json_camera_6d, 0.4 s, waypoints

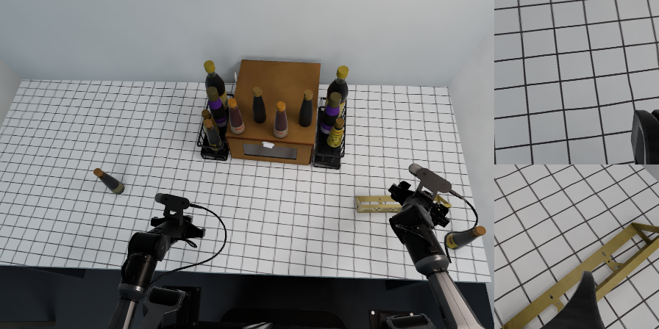R 449 85 823, 54 -15 83, 74 56 -38, 70. L -164 154 891, 21 -9 97, 96 19 -19, 0. Camera 1029, -10 -43 -90
{"right": {"position": [0.449, 0.085, 0.823], "rotation": [0.411, -0.812, -0.414, 0.736, 0.564, -0.376], "gripper": 0.070}, "left": {"position": [-0.164, 0.154, 0.891], "rotation": [0.165, -0.978, -0.131, 0.963, 0.188, -0.193], "gripper": 0.000}}

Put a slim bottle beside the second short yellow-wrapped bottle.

{"right": {"position": [0.542, 0.178, 0.796], "rotation": [0.548, -0.533, -0.645, 0.295, 0.845, -0.447], "gripper": 0.070}, "left": {"position": [-0.164, 0.154, 0.891], "rotation": [0.164, -0.978, -0.131, 0.963, 0.187, -0.195], "gripper": 0.000}}
